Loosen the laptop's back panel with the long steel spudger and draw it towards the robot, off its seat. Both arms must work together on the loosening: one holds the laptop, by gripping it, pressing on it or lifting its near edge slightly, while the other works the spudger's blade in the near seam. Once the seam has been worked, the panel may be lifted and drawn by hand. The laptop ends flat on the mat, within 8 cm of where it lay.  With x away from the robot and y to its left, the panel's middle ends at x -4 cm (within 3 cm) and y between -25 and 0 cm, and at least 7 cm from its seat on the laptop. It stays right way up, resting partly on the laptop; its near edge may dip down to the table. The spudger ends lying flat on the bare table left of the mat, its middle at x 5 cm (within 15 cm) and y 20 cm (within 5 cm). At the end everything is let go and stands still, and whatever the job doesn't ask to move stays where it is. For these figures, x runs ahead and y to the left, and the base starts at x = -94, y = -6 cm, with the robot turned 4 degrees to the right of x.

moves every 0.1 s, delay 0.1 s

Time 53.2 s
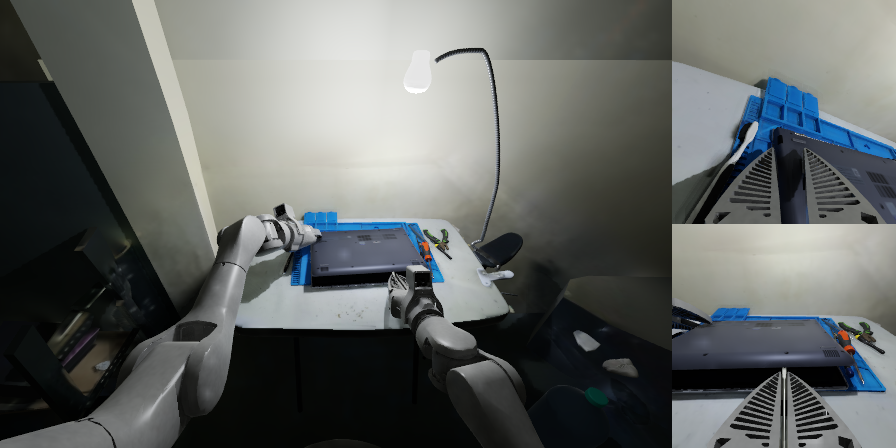C536 R542643384492541591600502509005e556606225 L478650437526560576591458503034e439587292 E500536

R498499499 L495497501
R499501499501500500496 L495498501
L496499501
R500502499 L496499501
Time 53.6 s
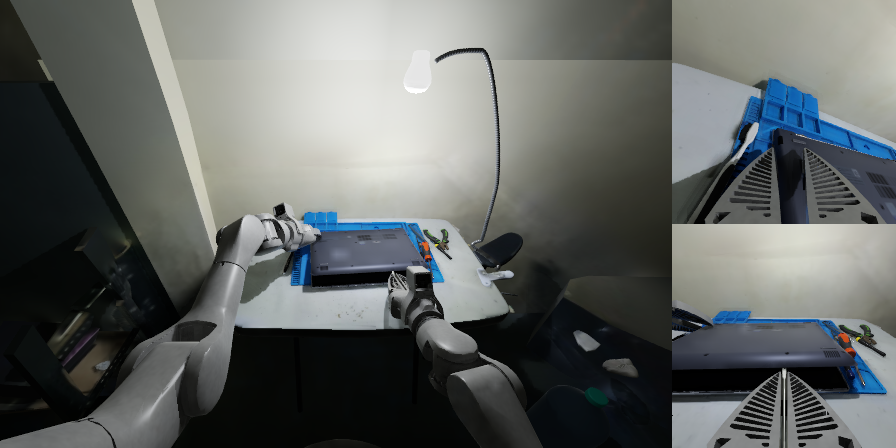C536 R542642385491539592600502509005e557606224 L478650437526560576591458503034e439587292 E500536

R499502499 L496499501
R499502499 L496499501
L496499501
L497499501
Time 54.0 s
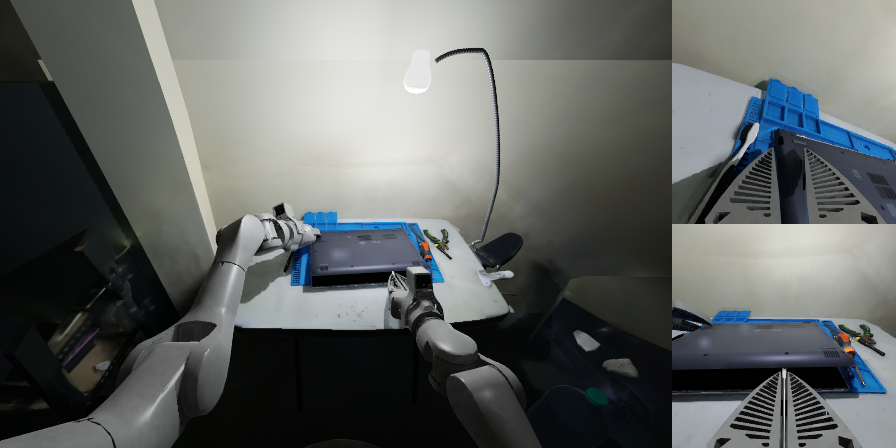C536 R542642384491539592600502509005e557606224 L478650437525560576590458504034e439587292 E500536

L498500501
hold
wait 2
L495492494500499498510
L490484487499499495510
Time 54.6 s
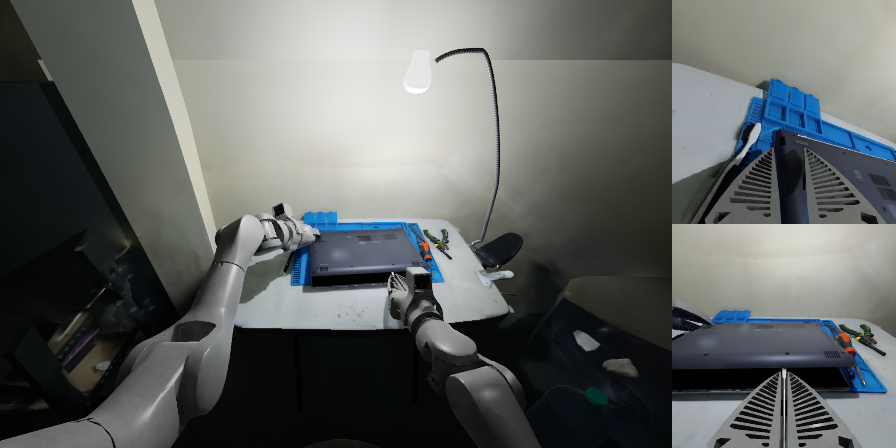C536 R541642384491539592600502509005e557606224 L476648437525560576590456504038e439589290 E500536

L492480477499498489506
L496478472499497484500
L503483468498497482500
L507485467498497482500
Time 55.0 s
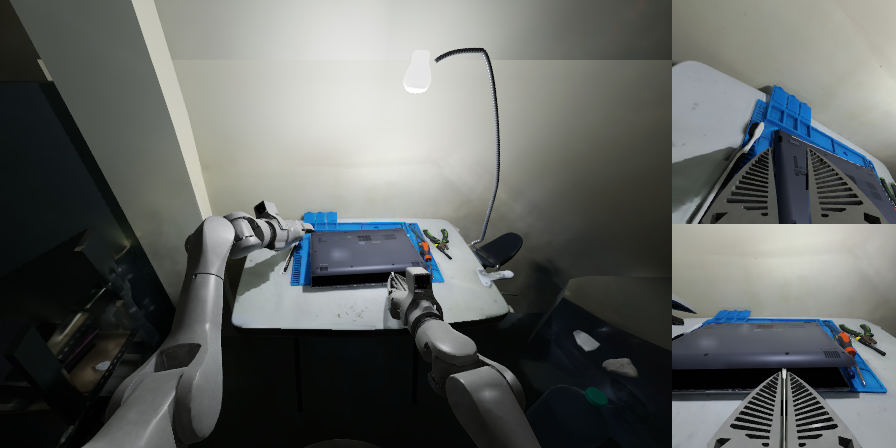C536 R541642384491539592600502509005e557606224 L474639427534554577578439509043e439595282 E500536

L510491474498498487500
L511497481499499492500
L509497485499499493500e497508484
L507499485499498493500e492507483
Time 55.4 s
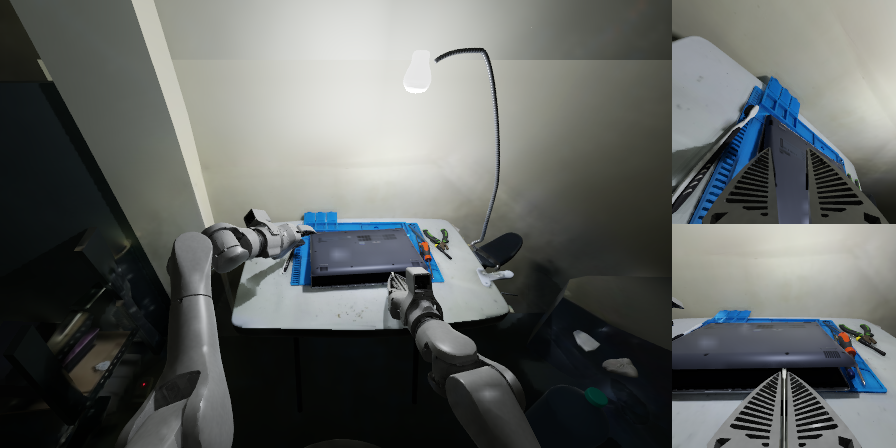C536 R541642384491539592600502509005e557606224 L479635418541549576567427511043e443600274 E500536

L500502487499497494500
L501501490499498495500
L504500490499499495500
L508499488500499495500e494505485
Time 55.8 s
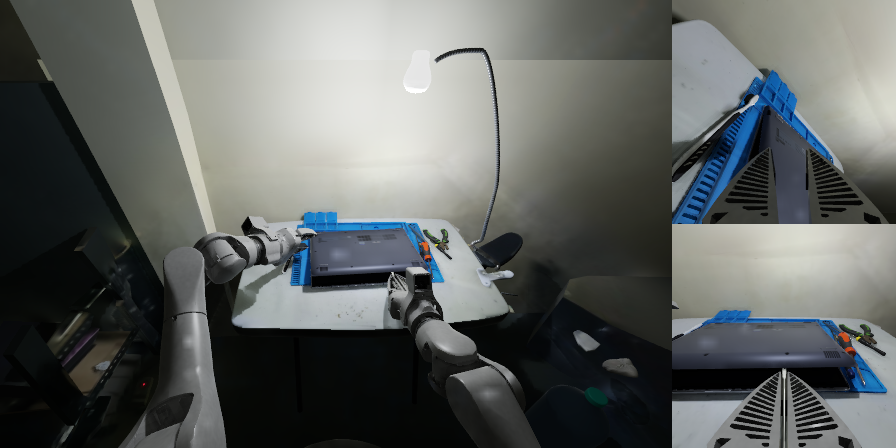C536 R541642384491539592600502509005e557606224 L479635414543547577561422514043e442602268 E500536

L509500486500499494500e492506482
L501504486499498495500
L504502487499498494500
L507500487499498494500
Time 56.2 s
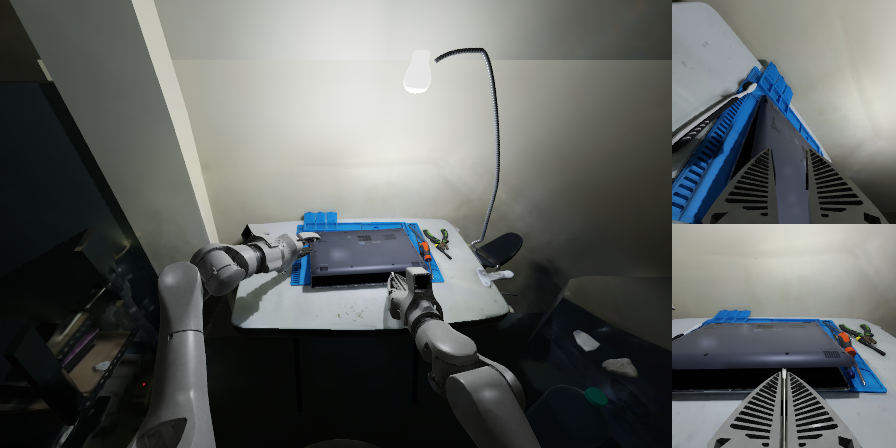C536 R541642384491539592600502509005e557606224 L483635409546543578554417515043e441604262 E500536

L507500487499498494500e497504483
L507500487499498493500e493504482
L502505487499498495500
L505503487499498495500
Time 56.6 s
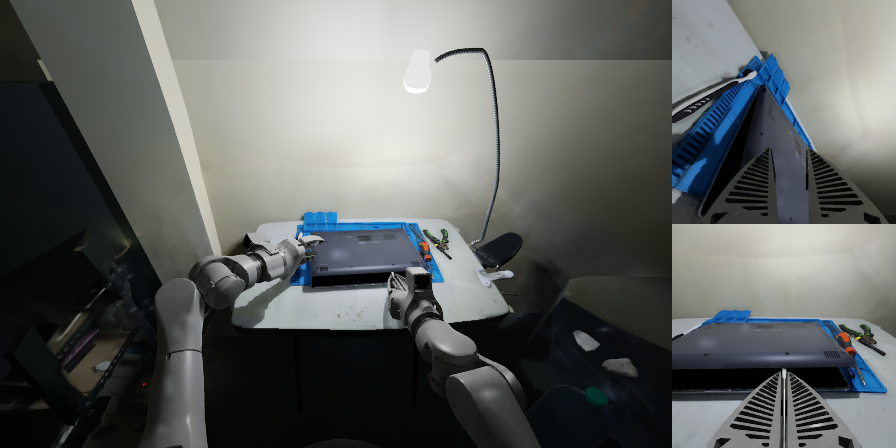C536 R541642384491539592600502509005e557606224 L486635403547540578546413517043e442606256 E500536

L508499487499498493500
L508499487499498493500
L504501492500499496500e494501488
L504501492500499496500e491501488
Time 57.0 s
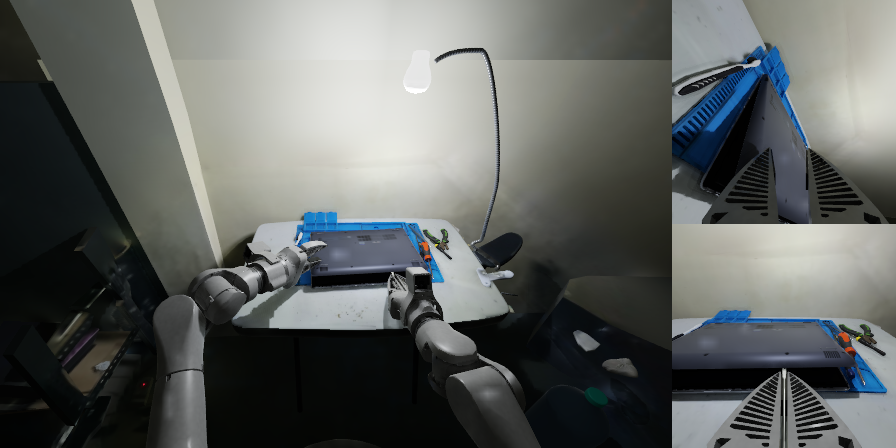C536 R541642384491539592600502509005e557606224 L490633399550536579538409518043e444607250 E500536

L503503490499498495500
L507501488499498494500
L509499488500498494500
L509500488500498494500e498501483
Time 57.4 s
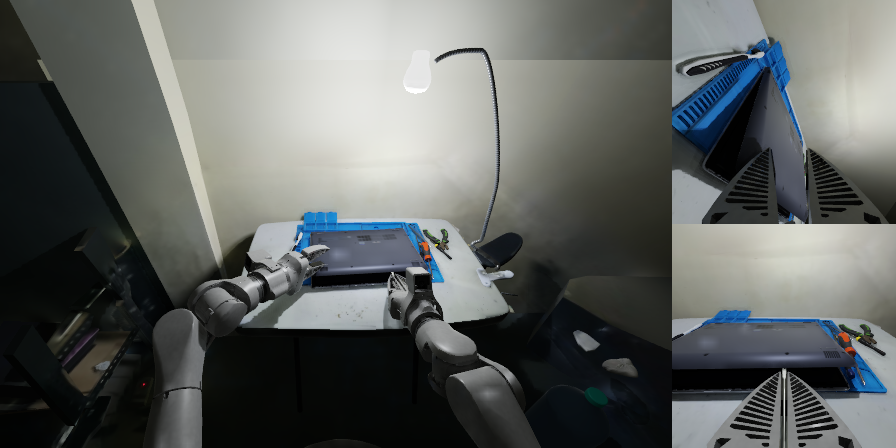C536 R541642384491539592600502509005e557606224 L492634394550533580531407519043e444607245 E500536

L510500487499498493500e495500483
L502503492499499497500
L504503494500499497500
L509502493500499495500
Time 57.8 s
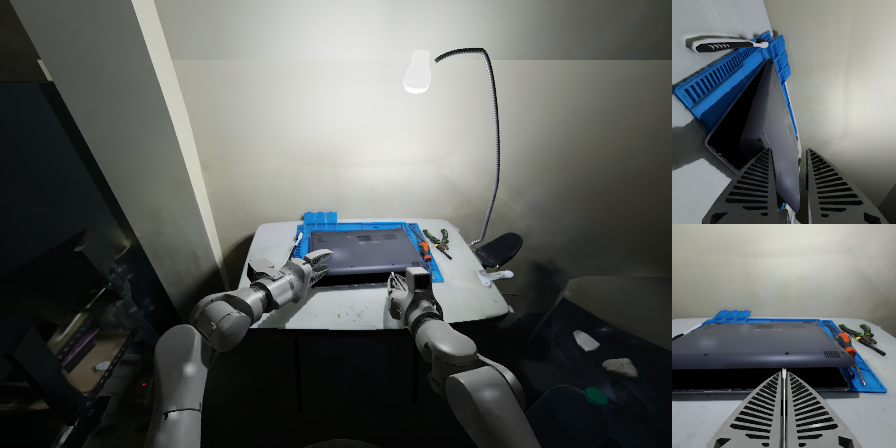C536 R541642384491539592600502509005e557606224 L495634391551530580524405520043e443607240 E500536

L512504491499499494500
L512504491499498494500e498500488
L513504491499498494500e496499487
L508507490499498495500
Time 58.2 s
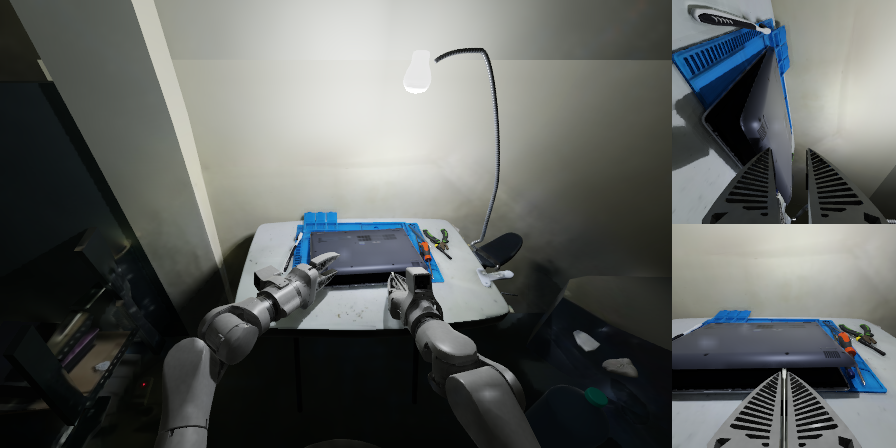C536 R541642384491539592600502509005e557606224 L501635387552526581516404521043e445607236 E500536

L506504493500499497500
L508505496499499497500
L511506498499499497500
L514507497499499496500e497500497
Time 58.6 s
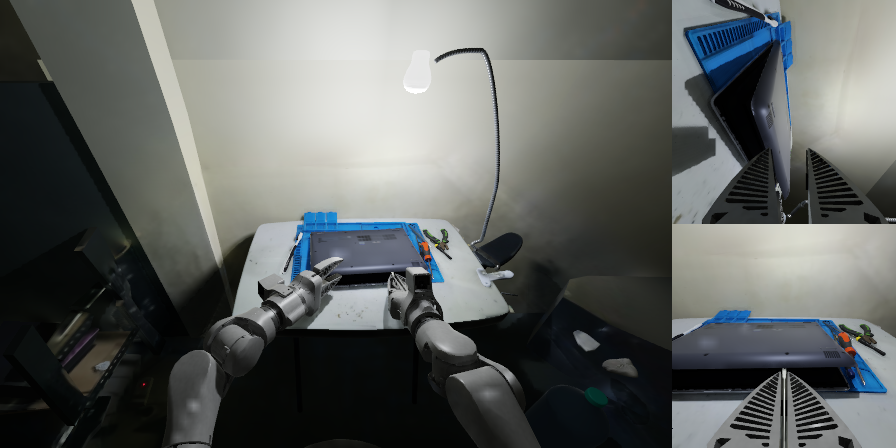C536 R541642384491539592600502509005e557606224 L504636385553524581511403522043e445607233 E500536

L513508497500499496500e495499497
L509510497500498497500
L512509497499499497500
L513508497499499496500
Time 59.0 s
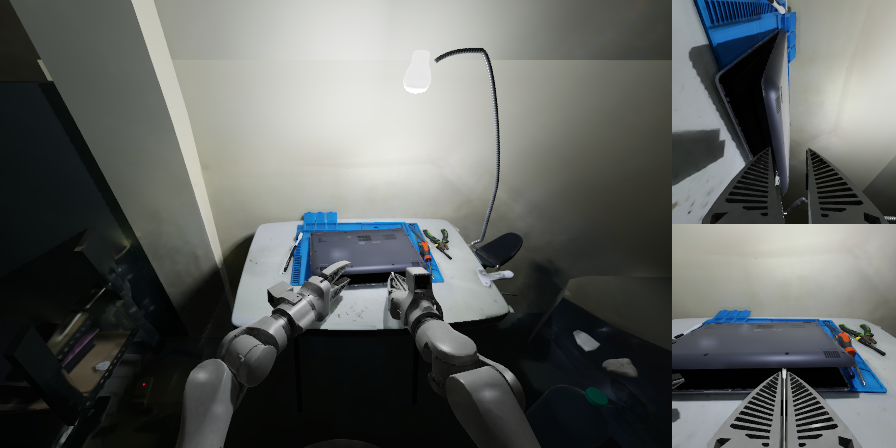C536 R541642384491539592600502509005e557606224 L510639384553521582505403522043e445607232 E500536

L509505498e496500500
L508505502e494500504
L506506507500499499500
L509504510
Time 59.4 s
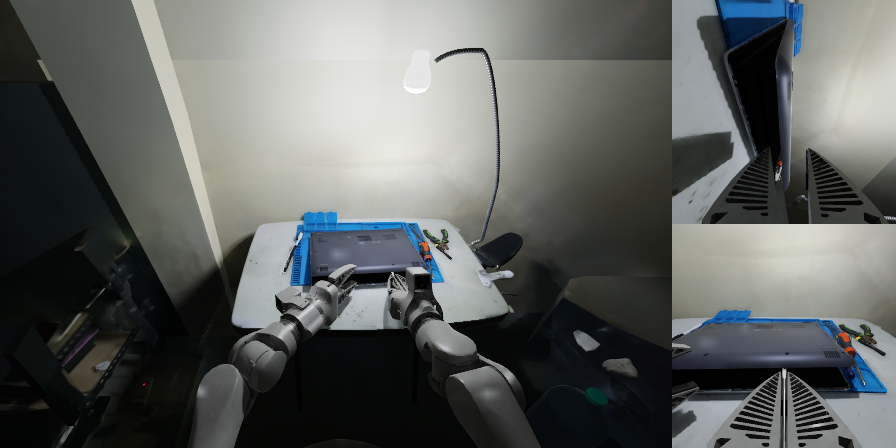C536 R541642384491539592600502509005e557606224 L514641384553520582502403523043e445607233 E500536

L510504510
L506501506
L504500507
L505501509e495500510
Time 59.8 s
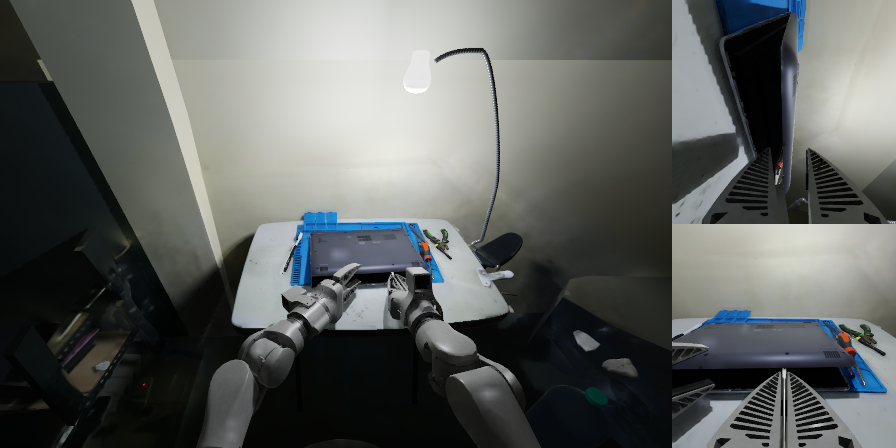C536 R541642384491539592600502509005e557606224 L516642387553520582501403523043e445607237 E500536

L506501509e494500512
L502501509
L503500508
L503500508
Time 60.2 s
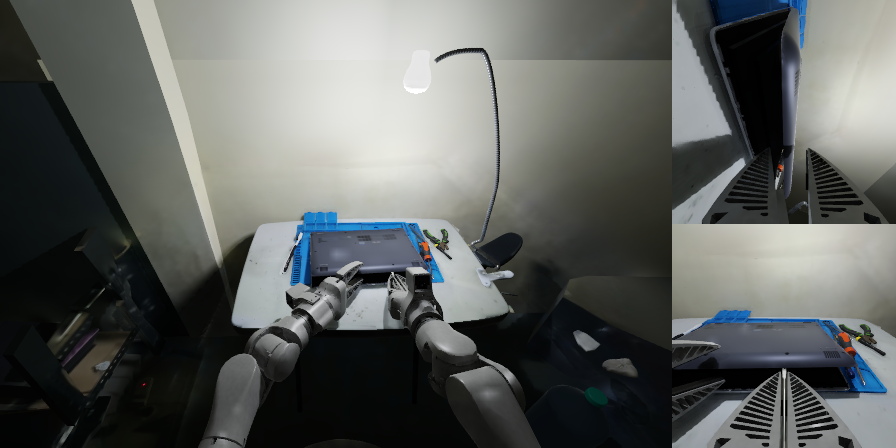C536 R541642384491539592600502509005e557606224 L518643390553520582502403523043e445607240 E500536

L503500506
L503499505
L503500505
L503500506
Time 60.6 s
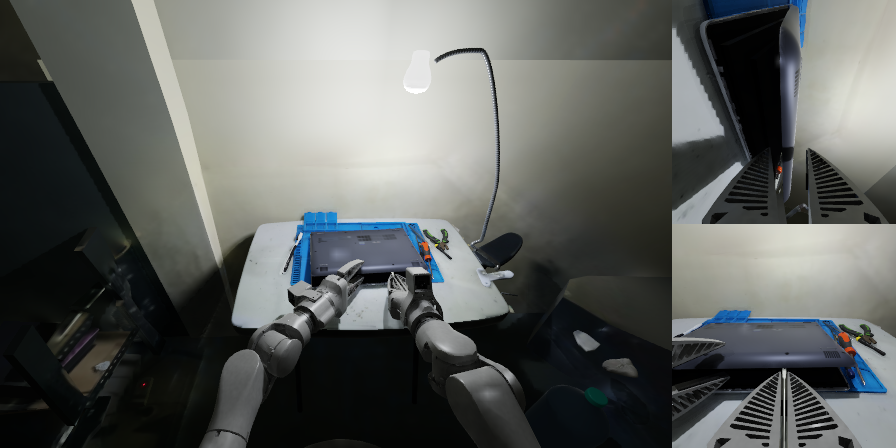C536 R541642384491539592600502509005e557606224 L519643392553520582501403523043e445607242 E500536

L503500505
L503500505e495499506
L503500504e495499506
L499500504
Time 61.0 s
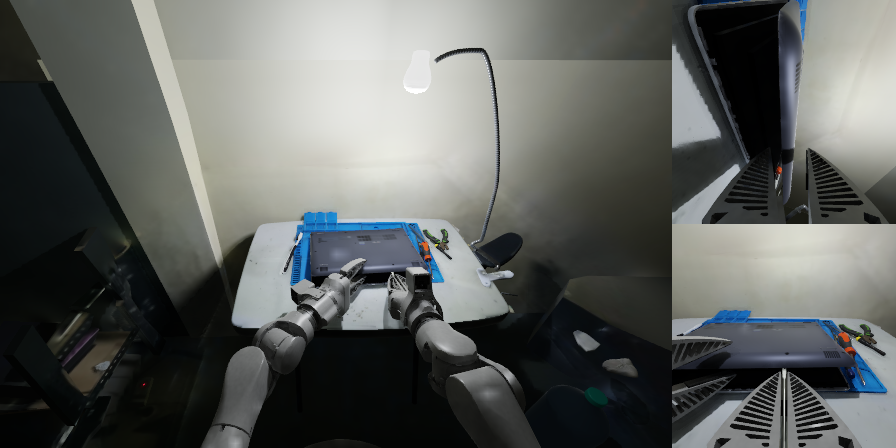C536 R541642384491539592600502509005e557606224 L520644393553520582502403523043e444607244 E500536

L501499504
L502499504
L502499503
L502499503
